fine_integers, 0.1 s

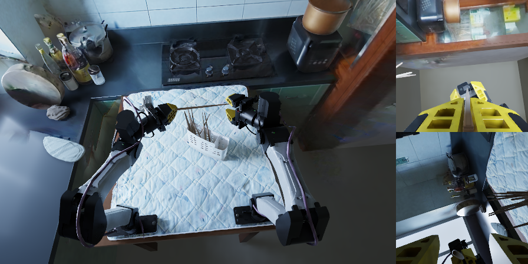R 326 -160 343, 77 56 -29, -33 -3 -94, 43. L 328 44 346, 52 -85 5, -7 2 100, 5. Camera -190 -18 958, 55 -2 -83, -8 -100 -3
32563,-15964,34328,-16100,10039,-5283,4347,32830,4395,34555,14890,3808,4810,522

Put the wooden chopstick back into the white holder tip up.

33205,-15440,34554,-15963,9956,-5484,0,32829,4394,34555,14890,3808,4809,0
